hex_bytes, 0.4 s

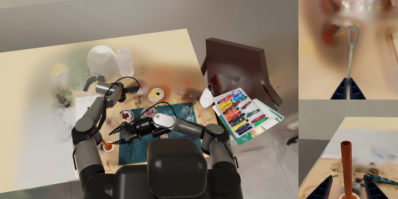R -204 1070 235, -93 26 -28, -29 0 96, 44. L -177 1200 558, 15 91 38, 22 35 -91, 3. Camera 1217, -1 92 39, 100 1 0

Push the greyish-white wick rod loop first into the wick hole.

8008008008008008008E3800800800800800800F07
